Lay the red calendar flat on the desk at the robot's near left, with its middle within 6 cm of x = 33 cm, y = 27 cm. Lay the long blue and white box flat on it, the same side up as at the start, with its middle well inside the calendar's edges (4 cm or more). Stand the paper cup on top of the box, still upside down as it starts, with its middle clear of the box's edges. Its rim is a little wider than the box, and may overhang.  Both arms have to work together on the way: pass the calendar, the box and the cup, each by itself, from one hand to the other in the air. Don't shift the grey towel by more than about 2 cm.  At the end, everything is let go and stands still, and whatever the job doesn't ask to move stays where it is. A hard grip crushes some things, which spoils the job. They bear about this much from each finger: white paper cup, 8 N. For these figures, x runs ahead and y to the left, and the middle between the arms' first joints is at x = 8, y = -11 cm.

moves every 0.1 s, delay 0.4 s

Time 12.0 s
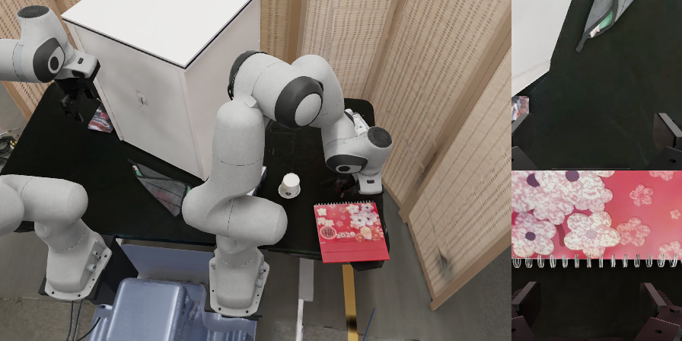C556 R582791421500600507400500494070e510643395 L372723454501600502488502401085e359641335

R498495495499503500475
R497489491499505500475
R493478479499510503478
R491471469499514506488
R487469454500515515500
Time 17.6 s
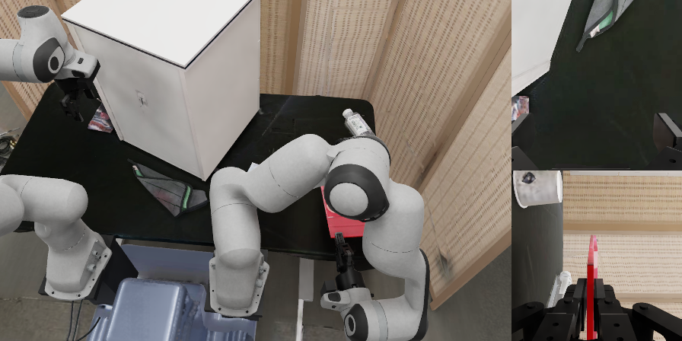C556 R561767371489500599500400501006e551662356 L372723454501600502488502401085e359641335

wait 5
R498493502500498500494
R496486504500497500494
R491469510500494500494
R487457514499491500494
R484445519499488500494
R484441520499488500494
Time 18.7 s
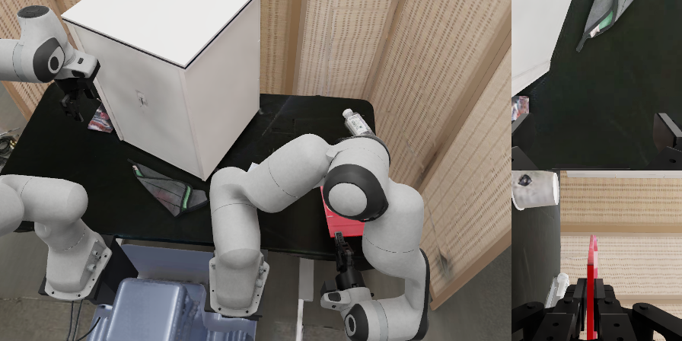C556 R560765372487500599500400500006e549660356 L372723454501600502488502401085e359641335

R482440520500488500494
R482441519499488500494
R483441519499487500494 L499494497497497499460
R483441520500487500494 L497488494494494499460
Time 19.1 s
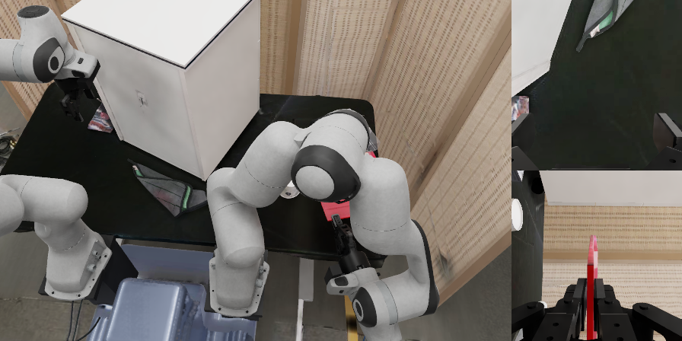C556 R555746378473500596500400500006e532646357 L372723454501600502488502401085e359641335

R481443520500487500494 L495474490489488497463
R481443521500486500494 L494466487485483496472
R478443521500484500494 L492458484481480496481
R477443521500482501494 L491455483480479496490
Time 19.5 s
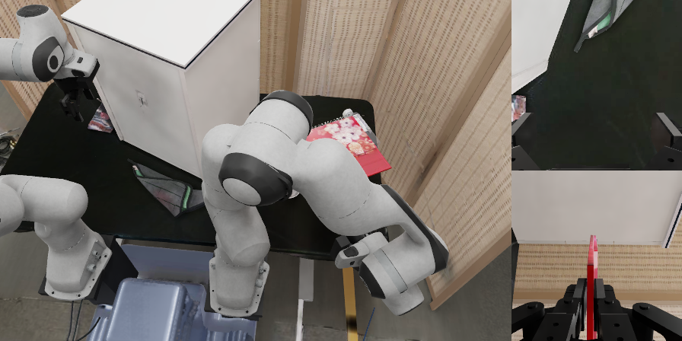C556 R548720386455500589500400500006e503634350 L372722453501600499491499400078e360640336

R476445522500481501494 L492454482479479495500
R475445522500480500494 L492454482480478495500
R474445521500480500494 L495456485480479493500
R474444521500480501494 L499457488481479492500
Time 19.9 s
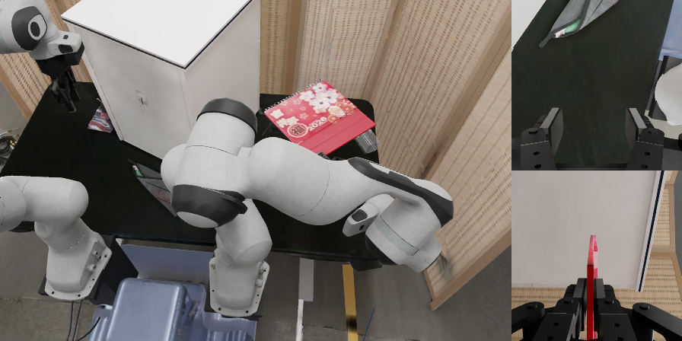C556 R538696393436500576500400500006e484634342 L369707447510597478516477404046e361638342

R474444521501480501494 L506460494483480488500
R474445521501480501494 L513462499485481485500
R469451520500482500494 L520464504486481482500
R464458519500484501494 L523466507487481480500
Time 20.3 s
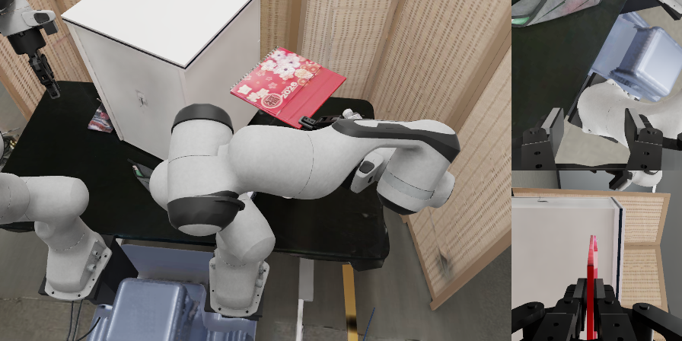C556 R526673402416501554499400501006e479635340 L366689439529586457541448425045e362635351

R453473515501488501494 L525466508488481479500
R446483513501492501494 L525466506489481480500
R438493512500495501494 L525467506488481480500
R435495511500496501494 L525467506488481480500
